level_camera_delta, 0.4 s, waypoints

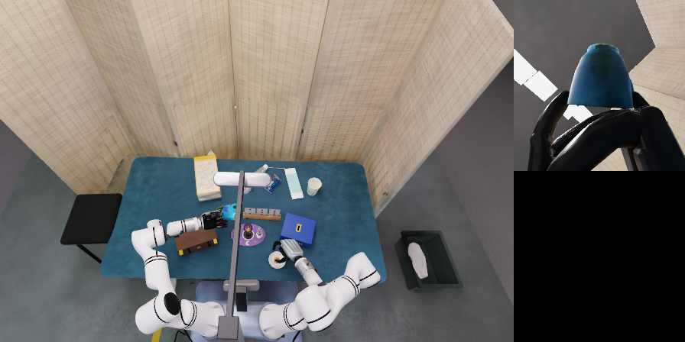R 113 1323 419, -82 55 -14, -20 -6 98, 43, tips -25 98 119, -42 132 139, -43 79 93, -54 79 74, -68 84 61. L -110 1113 536, 53 -81 26, 65 58 49, 60, tips 35 83 128, 53 137 138, 49 78 87, 63 78 74, 72 83 55. Camera 1402, 2 83 56, 100 -2 0

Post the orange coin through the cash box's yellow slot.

R512563493494503494496m500500500r500500500 L500500500500500500489t500500500
